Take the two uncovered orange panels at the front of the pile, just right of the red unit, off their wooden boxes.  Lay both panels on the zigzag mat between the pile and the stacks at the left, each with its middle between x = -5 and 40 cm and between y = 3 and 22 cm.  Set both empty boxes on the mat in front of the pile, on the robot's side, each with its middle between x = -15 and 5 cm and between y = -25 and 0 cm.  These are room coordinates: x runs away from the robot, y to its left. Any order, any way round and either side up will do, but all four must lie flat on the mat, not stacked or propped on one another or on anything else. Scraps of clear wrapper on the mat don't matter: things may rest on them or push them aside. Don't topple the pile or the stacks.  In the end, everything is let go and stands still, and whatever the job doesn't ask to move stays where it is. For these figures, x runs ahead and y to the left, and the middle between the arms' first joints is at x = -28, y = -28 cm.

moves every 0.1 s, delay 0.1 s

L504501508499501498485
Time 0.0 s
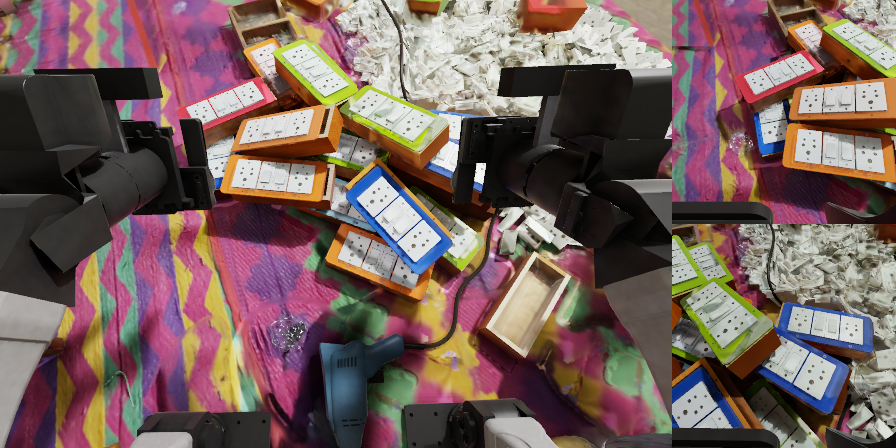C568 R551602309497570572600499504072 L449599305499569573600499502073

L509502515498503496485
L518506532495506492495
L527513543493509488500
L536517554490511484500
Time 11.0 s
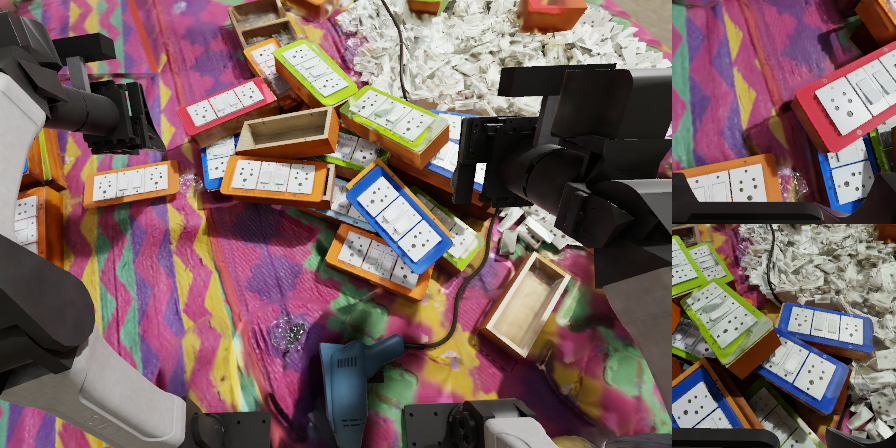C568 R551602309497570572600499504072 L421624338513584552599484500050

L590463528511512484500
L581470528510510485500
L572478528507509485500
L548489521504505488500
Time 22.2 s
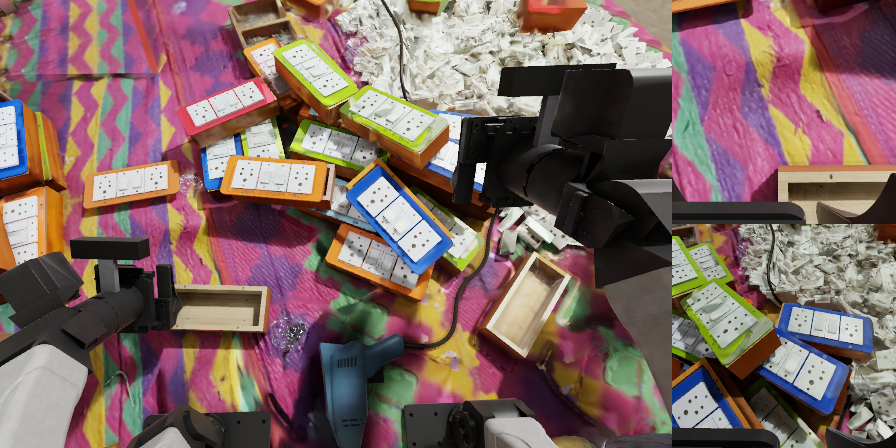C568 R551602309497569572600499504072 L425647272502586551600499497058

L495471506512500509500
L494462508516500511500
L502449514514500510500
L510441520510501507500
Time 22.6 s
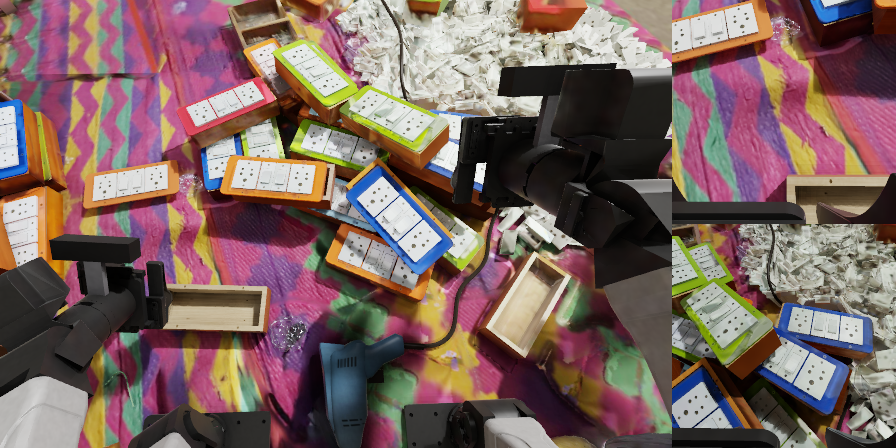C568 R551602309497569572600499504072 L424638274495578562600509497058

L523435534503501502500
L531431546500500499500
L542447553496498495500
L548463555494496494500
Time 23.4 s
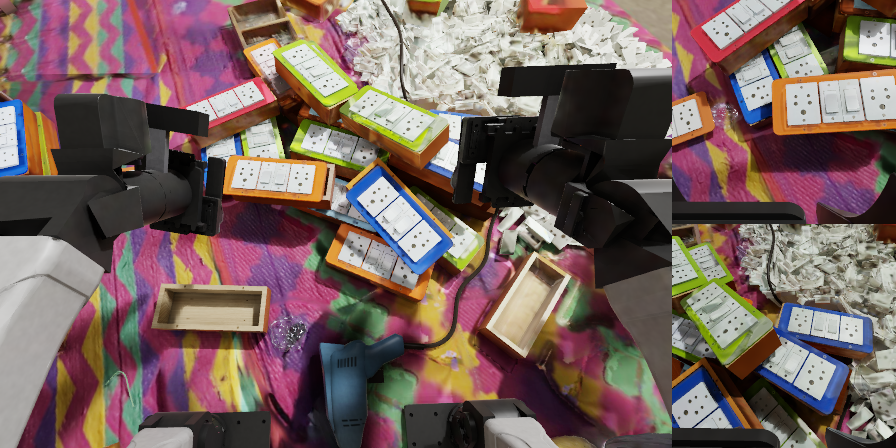C568 R551602309497569572600499504072 L452615303505584554599504484058

L553498555494496493500
L548503550494496494500
L532509533494496496500
L520513521495497497500
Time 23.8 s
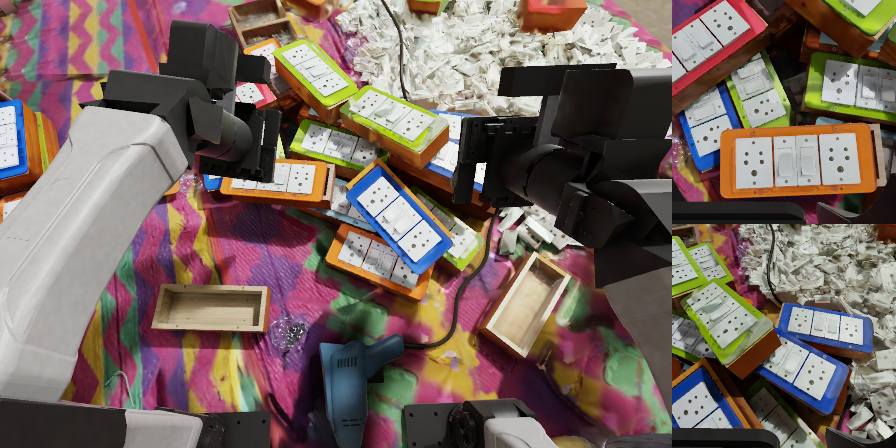C568 R551602309497569572600499504072 L469617320510588546599497485058

L509506509497497498500
L507499507
L506494505
L506493506
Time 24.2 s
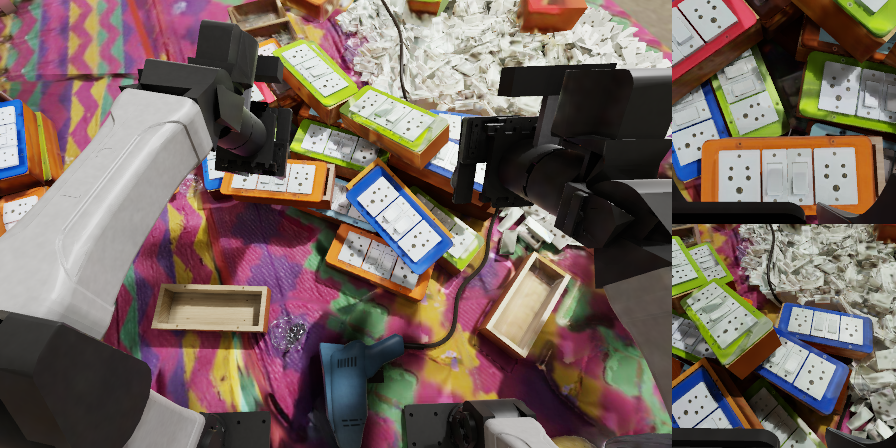C568 R551602309497569572600499504072 L471621323510591541599496487058

L506495505
L506495505
L505497504
L504499502
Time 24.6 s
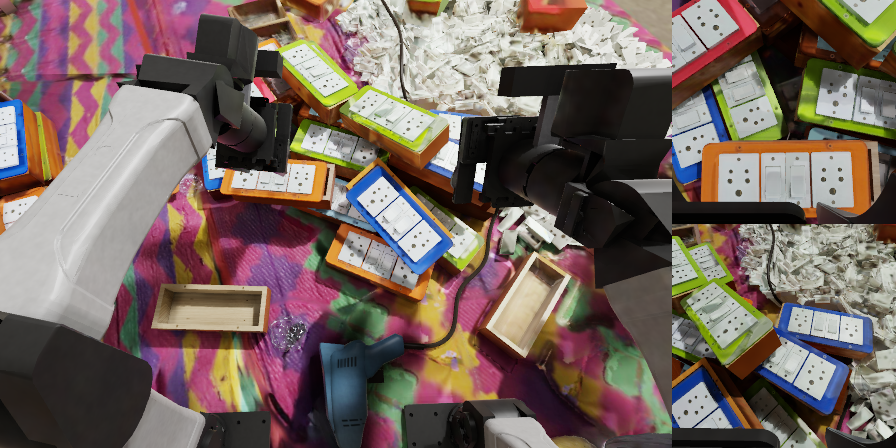C568 R551602309497569572600499504072 L472620324510590543599495487058

hold
hold
hold
hold
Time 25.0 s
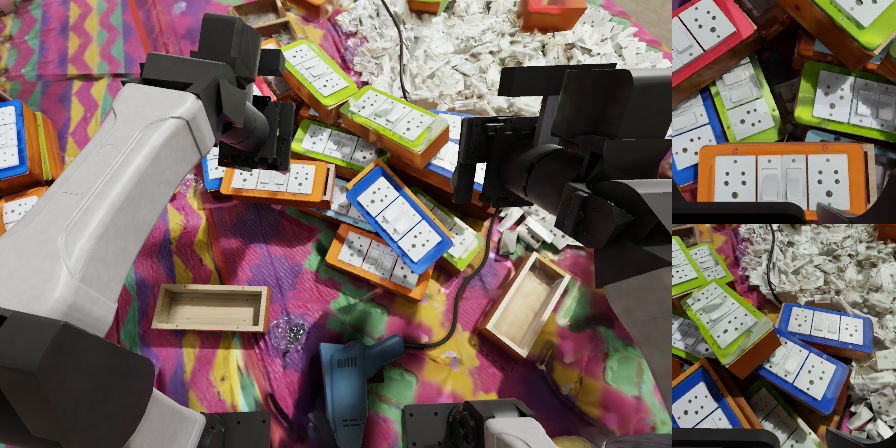C568 R551602309497569572600499504072 L472620324510590543599495488058

L499505500498500500500
L499510500496500501500
L499518500493499501500
L498524500491499501500
L498521500493499501500
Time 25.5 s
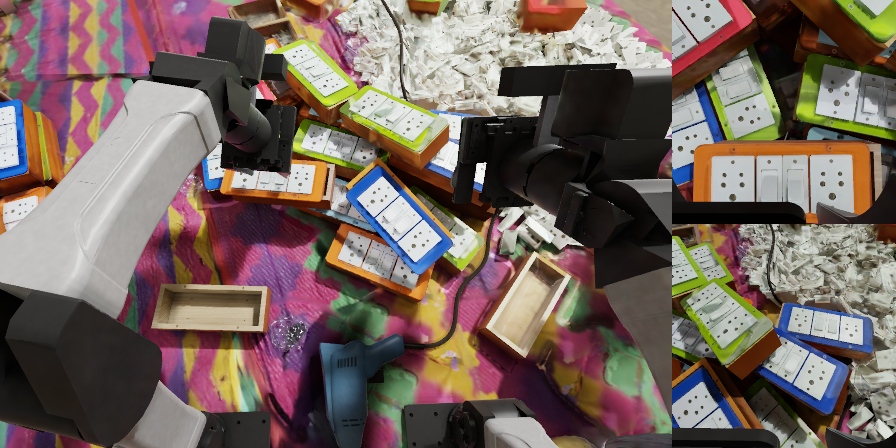C568 R551602309497569572600499504072 L472622324510592539599495488058

L498516500495499501500
L498507500
L498502501
L498501501
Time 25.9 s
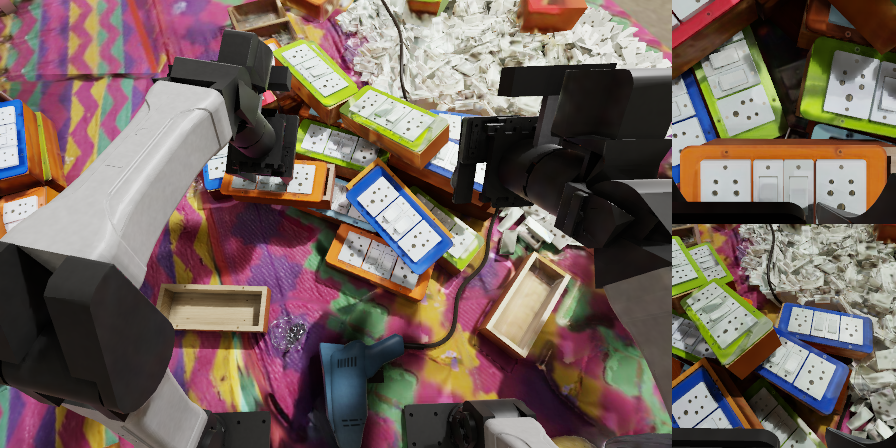C568 R551602309497569572600499504072 L472628324508594532599495489058

hold
L498501500
L498501500
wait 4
L499501500500500500460
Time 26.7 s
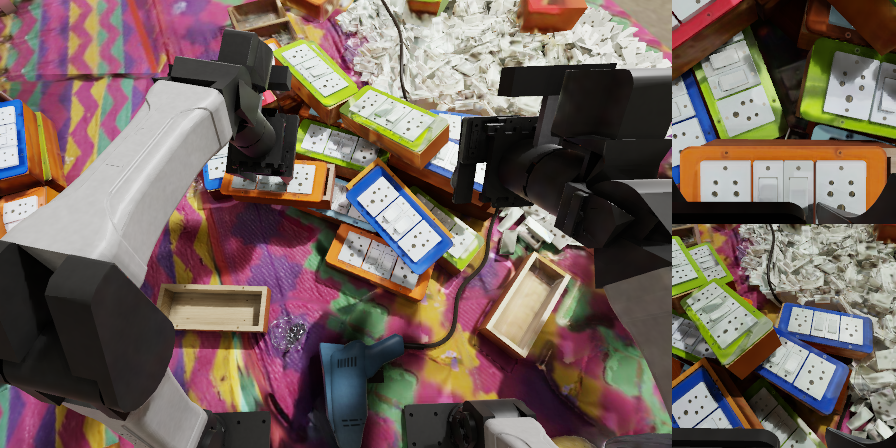C568 R551602309497569572600499504072 L472628324508594532599495489058

L499501500500500500460
L500501499500500500460
L501501499500501500461
L500501499500501500461
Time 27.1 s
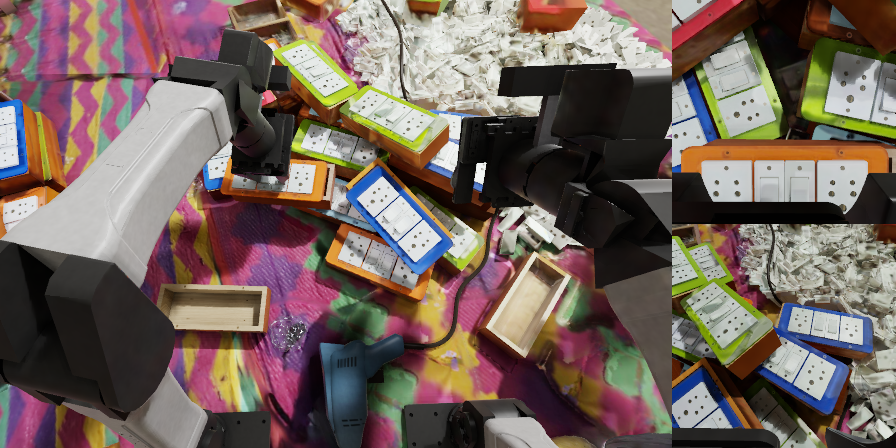C568 R551602309497569572600499504072 L472628324508594532599495489040

L500501500500500500461
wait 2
L500492499502500499490
L500483498504500499490
L500468497509500498490
L500453496513501497490
L491441493516500497490
L483437491517499497490
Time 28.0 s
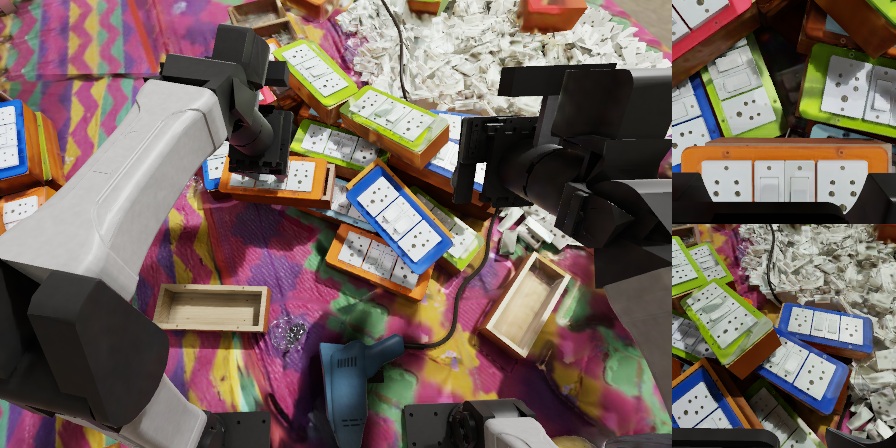C568 R551602309497569572600499504072 L472623324509593537599495489040

L460459483510496498490
L438483477502494500490
L426502473496493501490
L425508472494495502490
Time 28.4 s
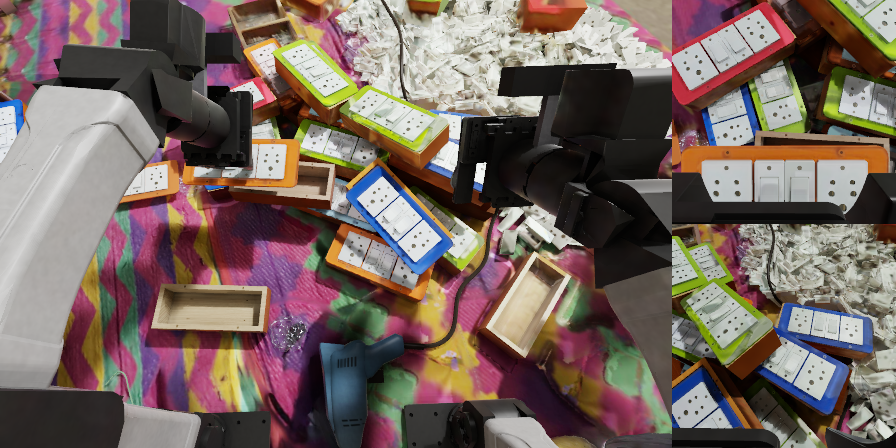C568 R551602309497569572600499504072 L458613320507589546600494496040

L429506472496496502490
L431501473497497502490
L432501472497498502490
L431502473497498502490
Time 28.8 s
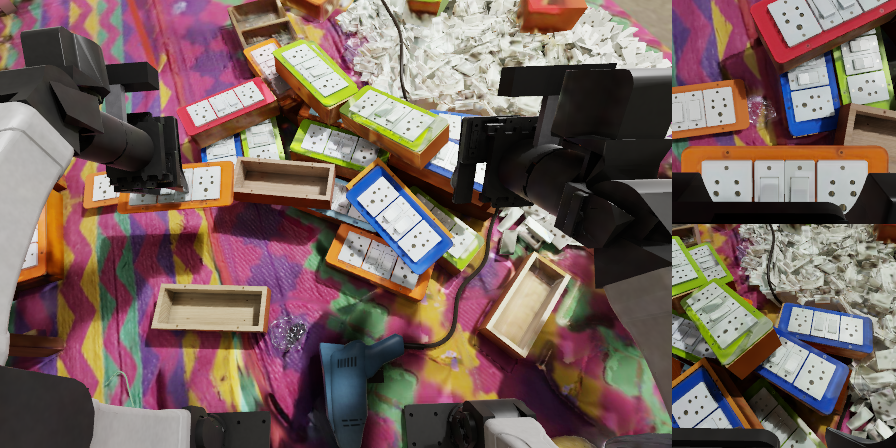C568 R551602309497569572600499504072 L435618313501593538600496507040

L435515476497498501490
L439529478496499501490
L456547484496501500490
L472559487496502500490
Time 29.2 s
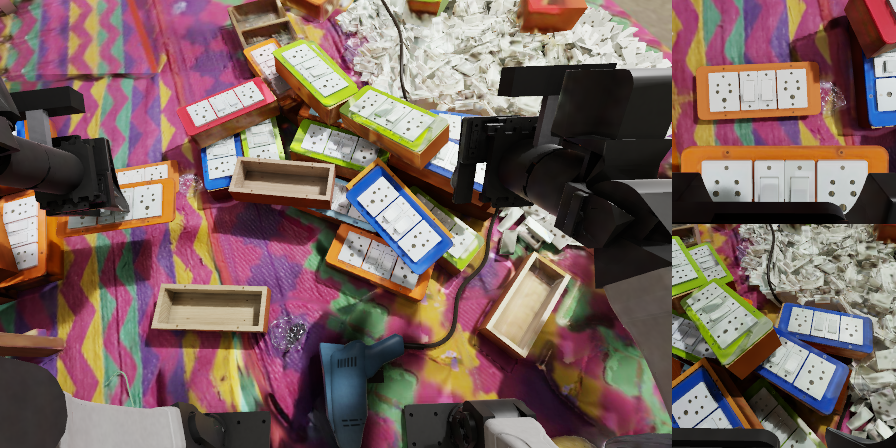C568 R551602309497569572600499504072 L408624305494594534599500517039

L490553490497503498490
L500542493498503498490
L502526496500503498490
L501517498
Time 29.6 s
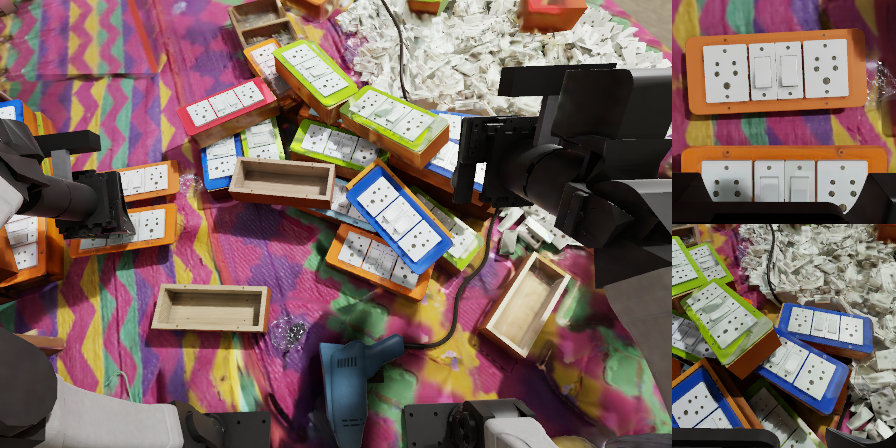C568 R551602309497569572600499504072 L403641302495595531599500516039

L501513498
L501513497
L501510496
L501506496
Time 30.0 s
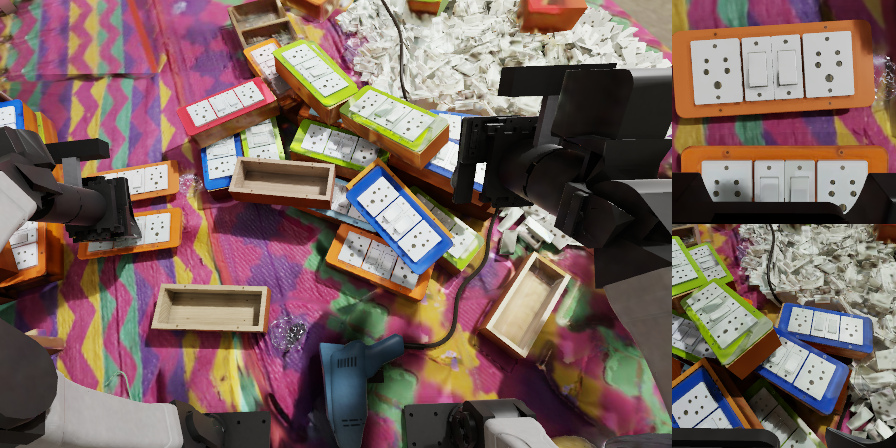C568 R551602309497569572600499504072 L403645302495595532599500515039

L500502498
L500501498
L500501498
L500501498
L501501498
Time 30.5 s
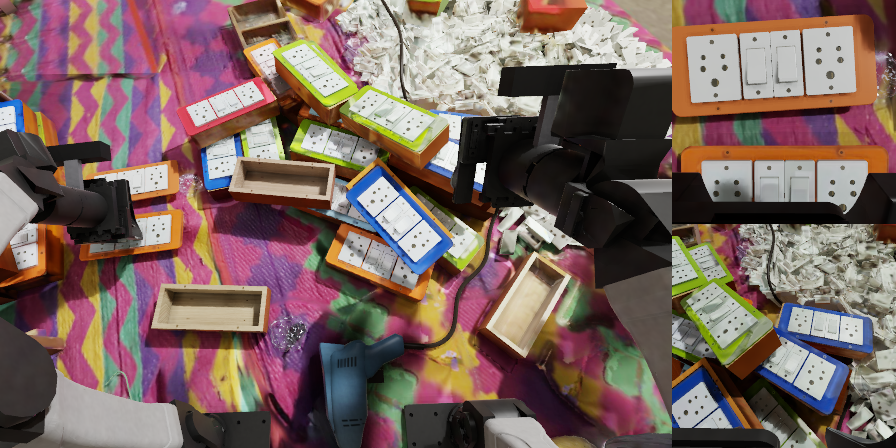C568 R551602309497569572600499504072 L403646302496595532599500514039

L501501498
L501501498
L501501498
L501502498
